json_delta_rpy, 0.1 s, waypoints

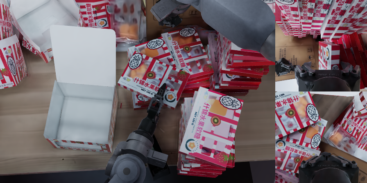R 691 -321 278, 30 6 -95, 91 29 30, 0. L 492 -244 207, 67 -70 -24, -17 17 -97, 86. Camera 148 -7 1191, 36 -15 -92, -40 -92 0

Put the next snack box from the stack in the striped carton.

{"right": {"position": {"x": -0.2, "y": -1.2, "z": 0.9}, "rotation": {"roll": 0.1, "pitch": 0.0, "yaw": 0.1}}, "left": {"position": {"x": -1.0, "y": 2.6, "z": 4.0}, "rotation": {"roll": 0.2, "pitch": 0.0, "yaw": 0.3}, "grip": 0.44}}
